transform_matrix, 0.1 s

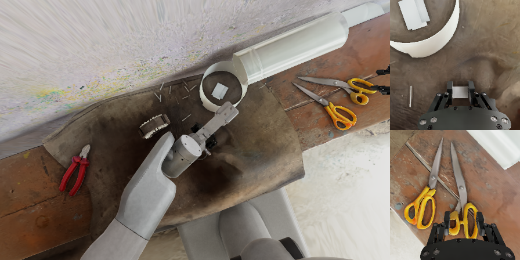R 319 -505 124, 34 38 -86, 75 -67 0, 41. L 350 0 31, 16 -38 -91, -91 -40 1, 24. Camera 318 56 767, 7 -3 -100, -34 -94 0
right matrix: 0.575 0.745 0.337 0.319 0.644 -0.667 0.376 -0.505 0.505 0.001 -0.863 0.124; gripper: 0.041
left matrix: 0.372 -0.915 0.156 0.350 -0.833 -0.404 -0.378 0.000 0.409 0.010 -0.912 0.031; gripper: 0.024

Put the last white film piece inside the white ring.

right matrix: 0.575 0.745 0.337 0.319 0.644 -0.667 0.375 -0.505 0.504 0.001 -0.864 0.124; gripper: 0.042
left matrix: 0.370 -0.914 0.165 0.358 -0.830 -0.405 -0.384 -0.002 0.418 0.005 -0.908 0.041; gripper: 0.023
